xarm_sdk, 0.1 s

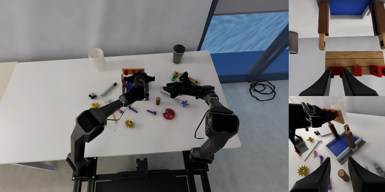R 370 -174 188, 45 79 -41, 74 -59 -33, 31. L 459 -26 207, 87 -5 -50, 6 100 1, 20. Camera -124 -39 979, 49 0 -87, -5 -100 -3
right.set_servo_cartesian([369.7, -174.4, 187.8, -141.2, -58.3, 16.8])
right.set_gripper_position(266)
left.set_servo_cartesian([458.7, -26.4, 206.6, 178.4, 60.0, 175.2])
left.set_gripper_position(170)

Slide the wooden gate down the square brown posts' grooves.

right.set_servo_cartesian([369.6, -174.4, 187.7, -141.2, -58.3, 16.8])
right.set_gripper_position(263)
left.set_servo_cartesian([459.8, -25.9, 198.8, 178.9, 57.1, 176.1])
left.set_gripper_position(0)
